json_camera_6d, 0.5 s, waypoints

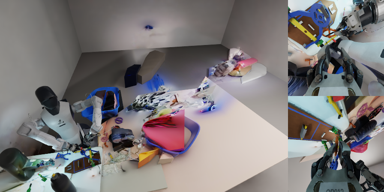R -712 588 1595, 52 46 72, 30 -89 35, 7. L -633 495 1555, -62 73 29, -79 -59 -19, 31. Camera 1658, 0 -78 -62
{"right": {"position": [-0.712, 0.588, 1.595], "rotation": [-0.801, -0.031, 0.598, 0.298, -0.887, 0.353], "gripper": 0.007}, "left": {"position": [-0.633, 0.495, 1.555], "rotation": [-0.033, 0.340, -0.940, -0.786, -0.589, -0.185], "gripper": 0.031}}

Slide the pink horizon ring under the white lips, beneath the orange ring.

{"right": {"position": [-0.657, 0.672, 1.611], "rotation": [-0.786, 0.400, 0.470, -0.064, -0.810, 0.583], "gripper": 0.000}, "left": {"position": [-0.627, 0.502, 1.579], "rotation": [0.484, 0.635, -0.602, -0.660, -0.188, -0.728], "gripper": 0.032}}
